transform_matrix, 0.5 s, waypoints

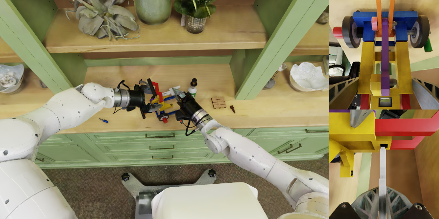R 575 -20 134, 83 55 0, 0 1 100, 8. L 544 63 115, 26 -83 -50, 96 30 0, 71. Camera 85 53 809, 50 -2 -87, -5 -100 0
right matrix: -0.551 -0.002 0.835 0.575 0.835 0.011 0.551 -0.020 -0.011 1.000 -0.004 0.134; gripper: 0.008
left matrix: -0.144 0.955 0.259 0.544 0.474 0.296 -0.829 0.063 -0.869 0.003 -0.495 0.115; gripper: 0.071

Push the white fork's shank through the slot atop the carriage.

right matrix: -0.557 0.004 0.830 0.570 0.830 0.016 0.557 -0.007 -0.011 1.000 -0.012 0.136; gripper: 0.000
left matrix: -0.143 0.955 0.259 0.544 0.473 0.296 -0.830 0.063 -0.869 0.004 -0.494 0.115; gripper: 0.030
